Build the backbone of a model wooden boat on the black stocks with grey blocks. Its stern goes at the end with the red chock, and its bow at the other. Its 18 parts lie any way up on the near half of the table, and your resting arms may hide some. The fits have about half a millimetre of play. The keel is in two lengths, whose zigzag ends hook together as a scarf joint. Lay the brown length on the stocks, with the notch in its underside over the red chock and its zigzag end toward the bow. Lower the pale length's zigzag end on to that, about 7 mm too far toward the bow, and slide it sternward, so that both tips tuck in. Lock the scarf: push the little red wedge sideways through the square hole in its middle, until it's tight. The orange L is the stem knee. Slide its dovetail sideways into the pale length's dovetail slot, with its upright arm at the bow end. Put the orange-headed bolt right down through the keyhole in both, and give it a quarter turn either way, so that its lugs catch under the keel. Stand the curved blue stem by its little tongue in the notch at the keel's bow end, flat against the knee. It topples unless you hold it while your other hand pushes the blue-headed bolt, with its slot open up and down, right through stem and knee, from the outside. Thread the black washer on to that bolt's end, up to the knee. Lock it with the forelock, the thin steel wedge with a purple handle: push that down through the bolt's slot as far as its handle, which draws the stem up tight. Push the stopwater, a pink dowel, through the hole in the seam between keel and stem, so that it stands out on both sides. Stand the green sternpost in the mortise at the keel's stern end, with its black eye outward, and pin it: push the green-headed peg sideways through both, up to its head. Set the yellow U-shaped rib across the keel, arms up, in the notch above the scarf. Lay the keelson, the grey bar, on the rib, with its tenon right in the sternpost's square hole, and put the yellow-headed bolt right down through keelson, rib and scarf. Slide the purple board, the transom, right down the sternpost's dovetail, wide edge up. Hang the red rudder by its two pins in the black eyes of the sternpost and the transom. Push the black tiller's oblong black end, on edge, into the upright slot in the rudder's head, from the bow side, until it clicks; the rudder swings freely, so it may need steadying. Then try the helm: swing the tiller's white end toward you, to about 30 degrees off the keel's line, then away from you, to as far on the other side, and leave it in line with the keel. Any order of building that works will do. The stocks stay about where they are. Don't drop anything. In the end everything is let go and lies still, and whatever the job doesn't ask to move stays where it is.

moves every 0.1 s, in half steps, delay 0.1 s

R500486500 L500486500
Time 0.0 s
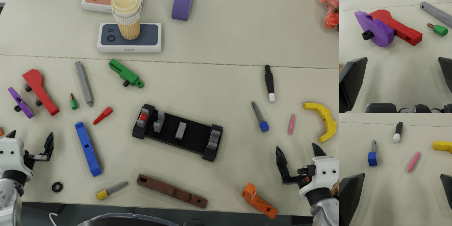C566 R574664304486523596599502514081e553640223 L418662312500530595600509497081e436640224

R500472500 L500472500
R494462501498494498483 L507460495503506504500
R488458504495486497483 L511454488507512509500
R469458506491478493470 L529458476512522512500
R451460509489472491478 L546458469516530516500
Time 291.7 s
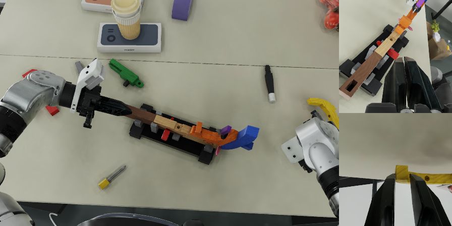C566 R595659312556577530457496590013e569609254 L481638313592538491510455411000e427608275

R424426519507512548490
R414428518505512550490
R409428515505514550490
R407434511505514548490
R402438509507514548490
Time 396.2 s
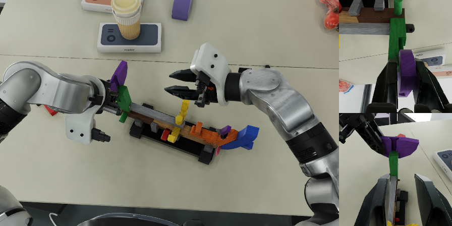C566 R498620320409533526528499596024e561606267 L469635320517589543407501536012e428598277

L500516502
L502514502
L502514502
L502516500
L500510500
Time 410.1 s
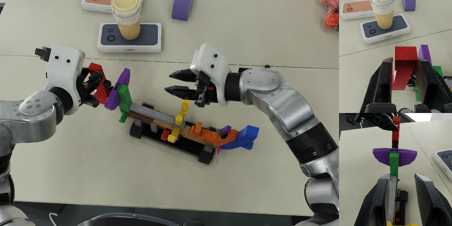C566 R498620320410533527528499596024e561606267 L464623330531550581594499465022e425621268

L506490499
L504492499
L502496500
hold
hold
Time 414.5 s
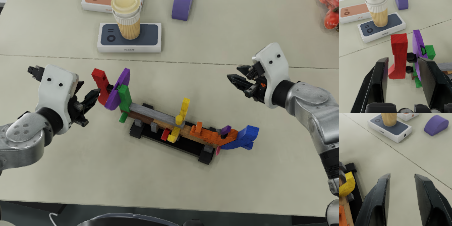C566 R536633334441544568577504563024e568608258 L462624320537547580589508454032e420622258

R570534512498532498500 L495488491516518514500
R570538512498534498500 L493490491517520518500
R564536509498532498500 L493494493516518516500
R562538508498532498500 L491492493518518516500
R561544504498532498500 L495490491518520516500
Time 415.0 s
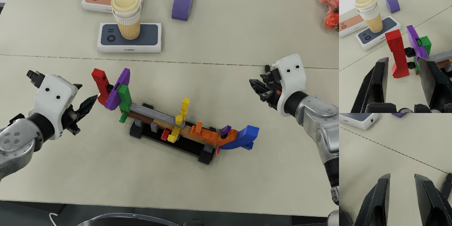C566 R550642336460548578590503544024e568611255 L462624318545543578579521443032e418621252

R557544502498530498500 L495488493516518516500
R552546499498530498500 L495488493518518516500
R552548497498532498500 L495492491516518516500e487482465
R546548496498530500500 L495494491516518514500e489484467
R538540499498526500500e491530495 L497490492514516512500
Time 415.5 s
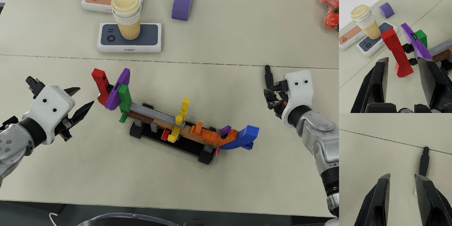C566 R562654335480551583598502522024e568616253 L461623315552541575567535435032e416620245

R530534500498522500500 L494492497513512508500
R528528498497518496500 L494496497509508509500
R526524496497516494500 L494498497507506507500
R516518498499510496500 L494500497505502503500
R510514499500508498500 L492500499503502504500
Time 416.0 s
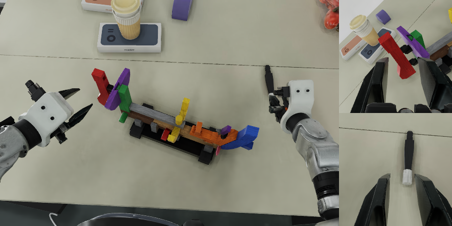C566 R566660335491553585600502509024e566620252 L461623314556539574560542432032e415618242

R510514501500508498500 L492502499
R508518499498508498500 L494502497503502504500
R508520499498508498500 L494504497e496488486
R508514499497506496500 L494502499503500504500e496488488
R506512501499506496500 L494500499503502504500
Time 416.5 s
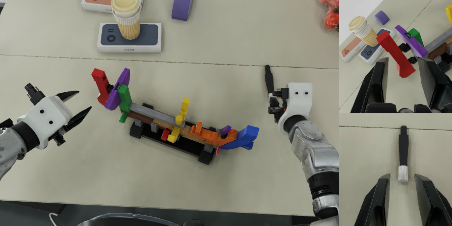C566 R567663335496553585600502503024e565622253 L460624312557540572557544431032e415618240

R504512501499506496500 L494496499
R502508502 L494500499
R502506500 L494502499
L496502501
L496502501
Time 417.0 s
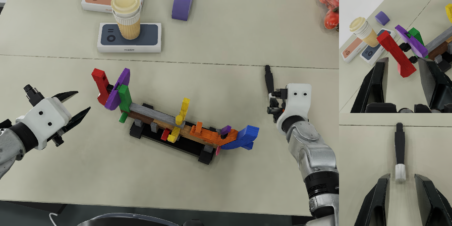C566 R568664336499553585600501500024e565622253 L460623312557538573557545431032e415617239

L496500501
L496502501
L496502501
hold
hold
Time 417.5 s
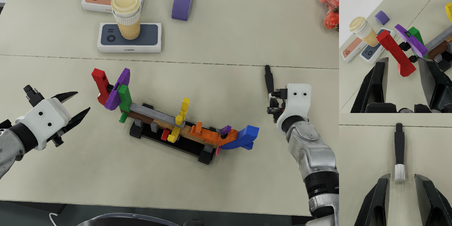C566 R568664336500553585600500500024e564623253 L460623312557539573557545431032e415617239

hold
hold
R500506502
R499512506
R501516510
R502514512
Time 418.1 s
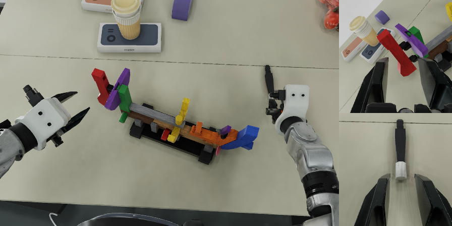C566 R568667336499554584600501500024e563623254 L459623312557539573557545432032e415617239

R504512512
R503512510
R503510510
R503510510
R501510510
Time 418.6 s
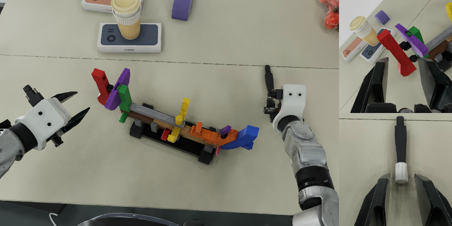C566 R568669338500553585600501500024e560624257 L459623312556539573557545432032e415617239

R501510508
R501510508
R501508508
R501506506
R503504504
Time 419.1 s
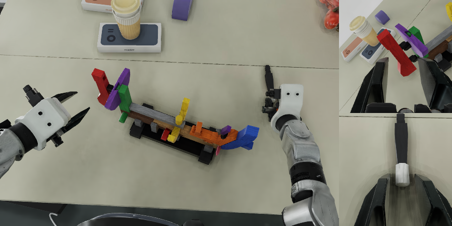C566 R568672340500553585600501500024e558625260 L459623312557539573557545432032e415617239

R501502504
hold
R498502500498500500481
R498502500498500500481
R498502500498498500491
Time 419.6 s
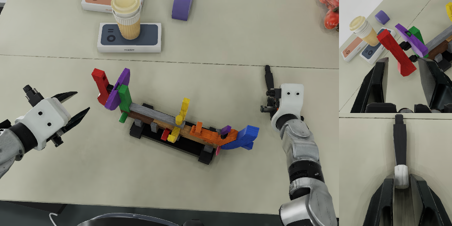C566 R568672340500553585600500500013e557625261 L459623312556539573557545432032e415617239

R498502500498498500493
R500502498498500500493
R498502498498500500493
hold
hold
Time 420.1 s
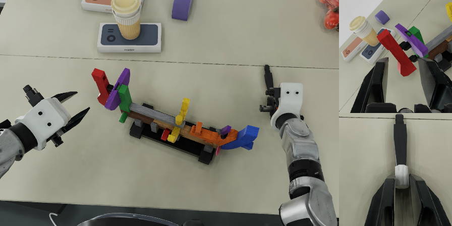C566 R568672340500553585600500500013e557624261 L459623312556539573557545432032e415617239

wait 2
R504492497
R503482495
R501472496
R498464500502498500490
R494460503504496497490
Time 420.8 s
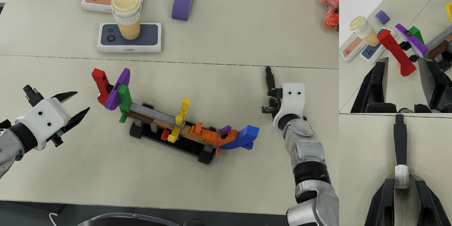C566 R569669338499556583600499502013e560623259 L459623312557539573557545432032e415617239

R494460503505492495490
R492460501505490495490
R492460501505490495490
R490460499505490493490
R488460498505488493490
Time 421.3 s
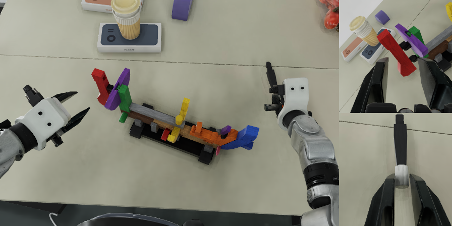C566 R568663338496555583599494509013e564620256 L459623312557539573557545432032e415617239

R483452496505486491490
R479446497507484489490
R471438494508478487490
R465430493510474484490
R456420488511468480490
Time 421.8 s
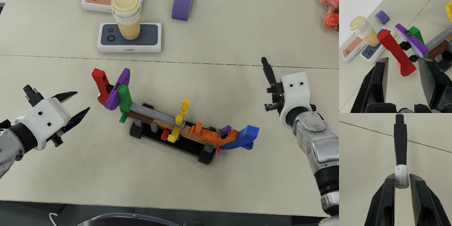C566 R564653335490554583596484522013e568615253 L459623312557539573557545432032e415617239

R448416487513464476490
R443414486517462473490
R443418486519462473490
R441424484521464475490
R440428486523464475490
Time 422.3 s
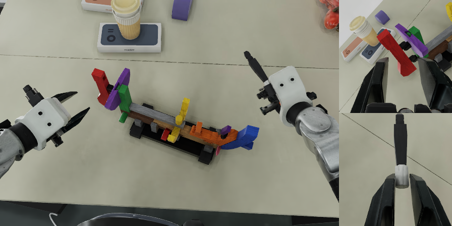C566 R553639331477551583582465545013e572607249 L459623312557539573557545432032e415617239

R440432486525464474490
R440434486527464474490
R439438484529464476490
R435442483531466476490
R435448483533466475490
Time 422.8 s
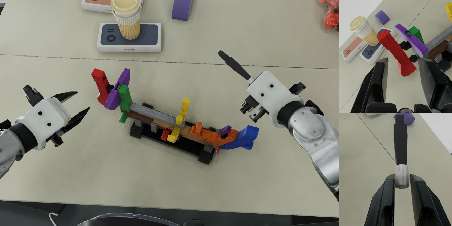C566 R541629327464545581560445558013e573603246 L459623312557539573557545432032e415617239

R435454483535468475490
R435460485537470475490e500510498
R433464483539470476490e498514502
R433468483541474478490
R433468485543474478490
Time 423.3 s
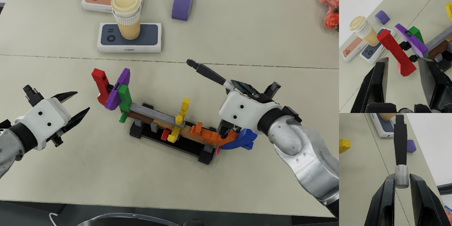C566 R527624323453535581536424554013e573604246 L459623312557539573557545432032e415617239

R427484482543476478490
R429492484543478478490
R425496484545480478490
R426500488548482479490
R426506490548486481490
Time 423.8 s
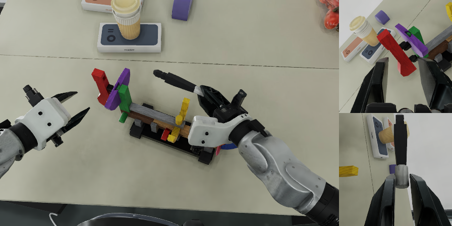C566 R511625319443521580515407534013e571610250 L459623312557539573557545432032e415617239

R432508493544490482490
R451502497533494487490
R462498499527496490490
R468496502523498493490
R466494505524496495490
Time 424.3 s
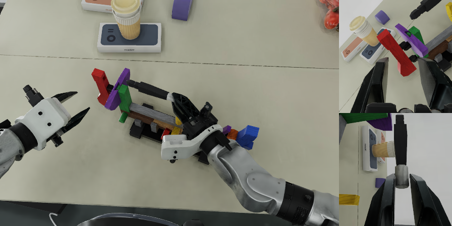C566 R500629318440510579503401515013e566617256 L459623312557539573557545432032e415617239

R474492504520498495490
R478492505516498498490
R480488505514498500490
R481488507514498500490
R480486505514498500490
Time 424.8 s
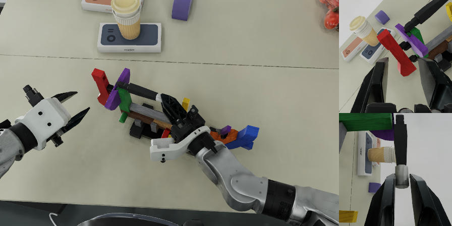C566 R495630319440506579500400507013e562620260 L459623312557539573557545432032e415617239

R480484505514498500490
R482484504512498500490
R488484504510500501490
R492484503508500501490
R494482501506498501490
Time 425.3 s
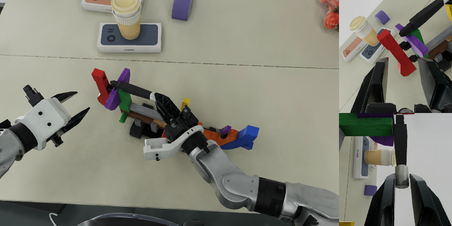C566 R493630319439504579498400504013e560621261 L459623312557539573557545432032e415617239

R494482501506498503490
R494484501506498503490e497508496
R496484501506498503490
R496486501506498501490
R498490500
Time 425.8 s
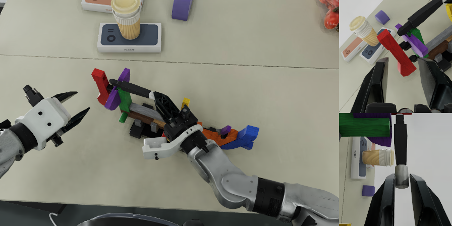C566 R492629320439502579499400501013e560622261 L459623312557539573557545432032e415617239

R500494500
hold
hold
hold
hold
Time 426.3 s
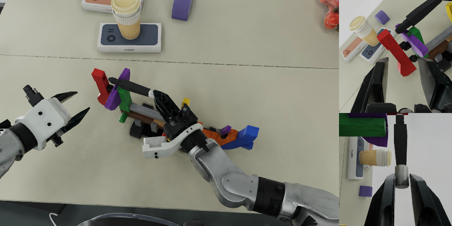C566 R492628320439501579499400500013e559622261 L459623312557539573557545432032e415617239

hold
R496502501
R494502503
R492502503
R493502505
R493502505
R490504503
R490504503
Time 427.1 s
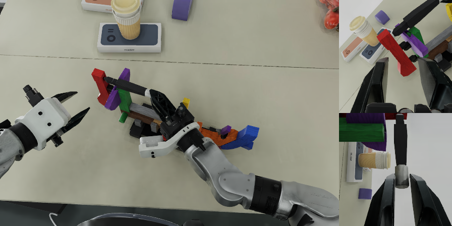C566 R490628320438500579500400500013e558622262 L459623312557539573557545432032e415617239

R490504503
R491504505
R489504506
R489502506
R489502506
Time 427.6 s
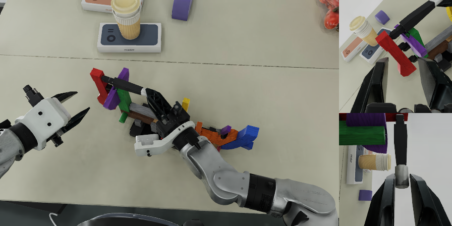C566 R488628321438501579499400501013e556623263 L459623312557539573557545432032e415617239

R492502503
R496500501
R498500500
hold
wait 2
R498498500500502498490
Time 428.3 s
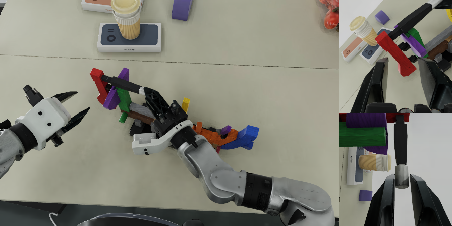C566 R487628322439501579499400501013e555623264 L459623312557539573557545432032e415617239

R500498500499502496490
R500498500497502494490
R500500500497502494490
R500502500
R498502498
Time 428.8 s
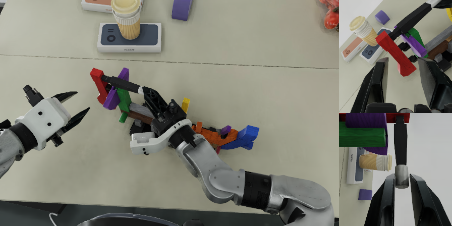C566 R487628322440503580496400501013e555622265 L459623312557539573557545432032e415617239

R496500499
R496500499
R496500501
R496500503
R494502503
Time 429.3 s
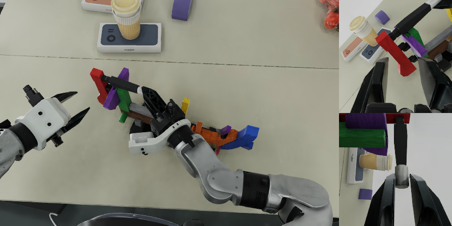C566 R486627322440504580496400502013e554622265 L459623312557539573557545432032e415617239

R496502503
hold
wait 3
R498502500
R498502500500498502490
R496502503
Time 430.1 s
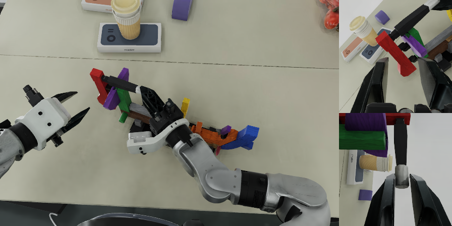C566 R486628322440504580496400502013e553622266 L459623312557539573557545432032e415617239

R494502503
R491502505
R485502506
R485502508
R485502506
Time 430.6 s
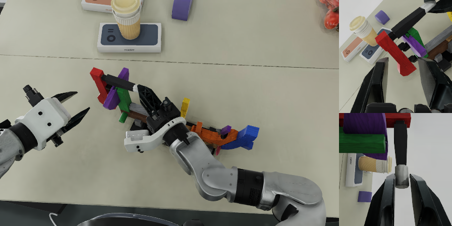C566 R483628323440503580496400501013e552623267 L459623312557539573557545432032e415617239

R487502506
R491502505
R490502503
R494502501
R494502499
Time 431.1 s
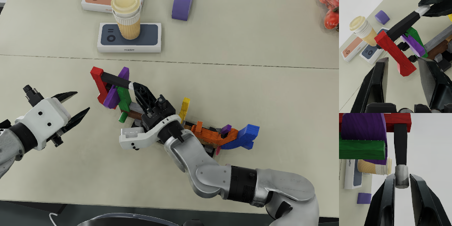C566 R482628324440503580496400501013e550623268 L459623312557539573557545432032e415617239

R496500499
R496500499
R496500499
R496500499
R496500499
R496500499
R496500499
R496500499
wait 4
R503500495
R507500495
R511498494
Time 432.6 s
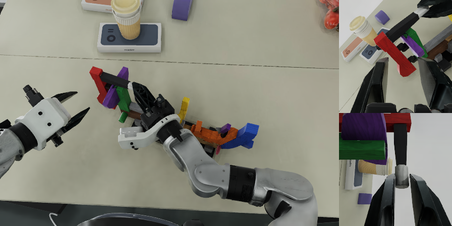C566 R482628324440504580496400501013e550623268 L459623312557539573557545432032e415617239

R514500496
R516500496
R516500498
R516500502
R515502504
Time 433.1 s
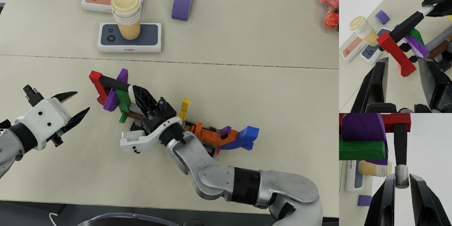C566 R482628322438503578496400501013e551623267 L459623312557539573557545432032e415617239

R515502506
R513502506
R513502506
R511502507
R509502505
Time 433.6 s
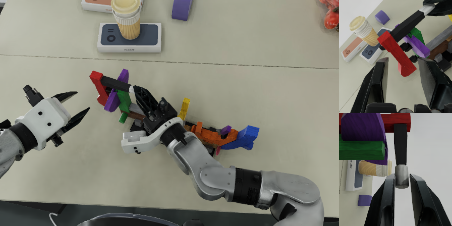C566 R483628322438503578497400501013e552623267 L459623312557539573557545432032e415617239

R506502503
R506502503
R505500503
R504500501
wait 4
R498502500502498502508
R494502497
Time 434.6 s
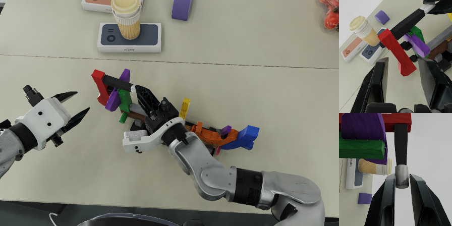C566 R483628322439503579497400501013e552623267 L459623312557539573557545432032e415617239

R488502489505496503500
R481500482505496503500
R476500473504494501500
R474500469502494502500
R476498471500494502500
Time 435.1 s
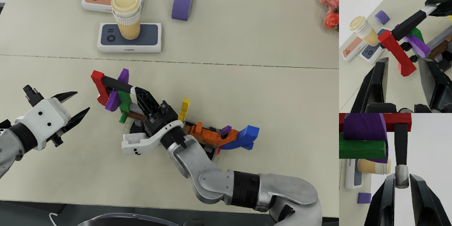C566 R483628321440501580497400499013e551624266 L459623312557539573557545432032e415617239

R476500475
R472500476500492500500
R470500474500492500500
R470500474500490502508
R468500472500490502500
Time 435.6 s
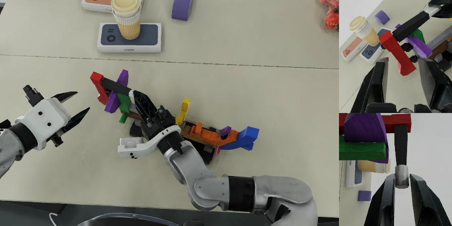C566 R482628319442501582497400499014e549625267 L459623312557539573557545432032e415617239

R468500472500490502500
R470500476500490500500
R475500479500490500500
R477500483500490500500
R478500485500490502500
